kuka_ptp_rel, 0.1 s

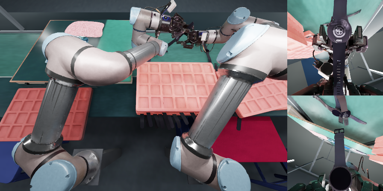R joints 65 -38 56 -31 -22 -190, 735 -230 187, 7 100 -7, -92 3 -38, 59. L joints 57 -32 56 -184 -146 39, 701 -252 270, -2 -98 -19, 93 -9 35, 19. Camera 120 0 649, 40 0 -91, -1 -100 0

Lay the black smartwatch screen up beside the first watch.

R: PTP_REL {A1 0.02, A2 -0.07, A3 0.05, A4 -0.04, A5 0.01, A6 0.06}
R: GRIP(55.4)
L: GRIP(0.3)
